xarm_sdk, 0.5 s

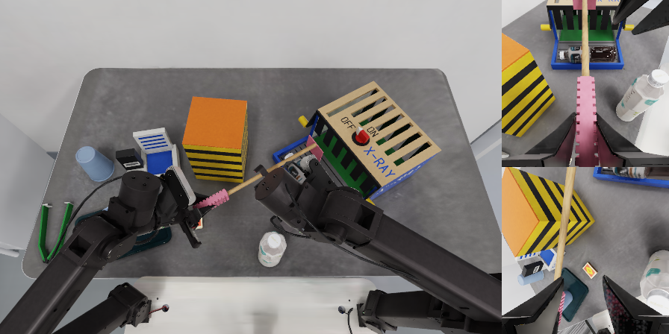R 224 -27 291, 49 32 -81, -56 -59 -57, 42. L 212 106 260, 40 -66 -64, -85 -52 0, 18. Camera 2 8 893, 43 1 -90, 2 -100 0
right.set_servo_cartesian([224.4, -26.6, 291.4, -144.7, -6.4, -48.0])
right.set_gripper_position(401)
left.set_servo_cartesian([211.9, 106.1, 260.1, 179.8, -50.2, -58.4])
left.set_gripper_position(172)

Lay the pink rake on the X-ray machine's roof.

right.set_servo_cartesian([236.5, 20.3, 287.7, -140.3, -1.8, -58.3])
right.set_gripper_position(347)
left.set_servo_cartesian([212.1, 106.2, 260.2, 179.9, -50.2, -58.4])
left.set_gripper_position(0)
